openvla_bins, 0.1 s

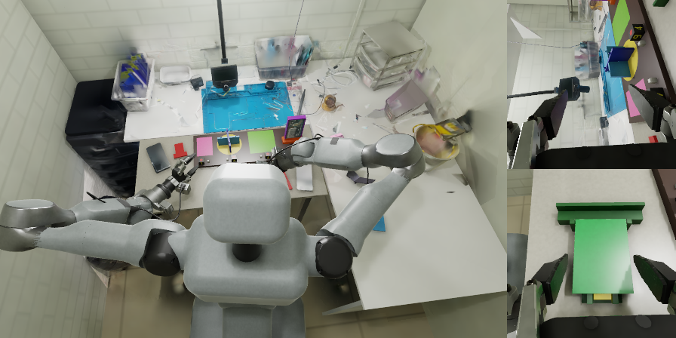R -10 53 1265, -65 40 65, -3 -87 50, 77. L -235 -35 1179, 57 -65 51, 0 61 79, 69. Camera 1140, 1 -50 -87

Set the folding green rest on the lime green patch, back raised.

128 128 128 128 128 128 188 128 128 128 128 128 128 171
